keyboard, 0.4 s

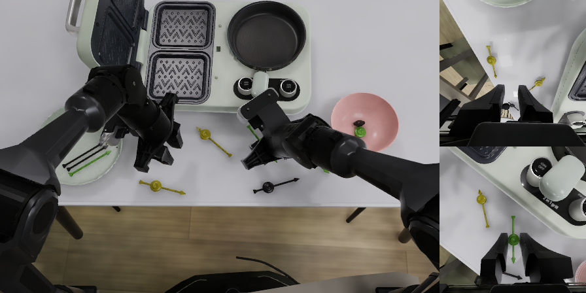R 53 821 305, -26 90 35, 81 0 59, 20. L -123 779 274, 25 96 -15, 31 7 95, 21. Camera 857, -4 94 34, 100 4 0

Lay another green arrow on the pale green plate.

R> a20 r9 s21 q9 j1 x6 L> d30 r2 w1 i1 e5 l3 z5
